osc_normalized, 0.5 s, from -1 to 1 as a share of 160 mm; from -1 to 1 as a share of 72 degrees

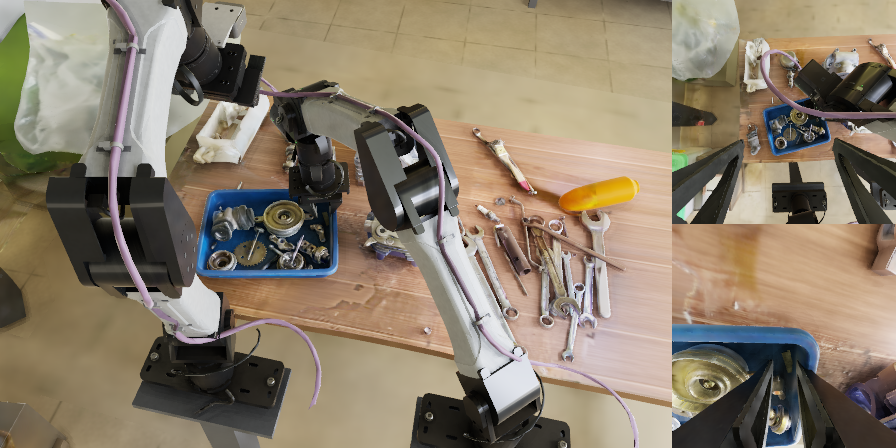R 344 119 24, 1 -8 -100, 26 -96 8, 23. L 278 242 321, 48 -1 -88, -2 -100 0, 90. Camera -307 -51 829, 61 14 -78, 22 -98 0

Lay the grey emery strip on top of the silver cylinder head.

[0.000, -0.018, -0.084, -0.004, -0.005, 0.004, 0.59, 0.000, 0.000, 0.000, 0.000, 0.000, 0.000, -1.00]
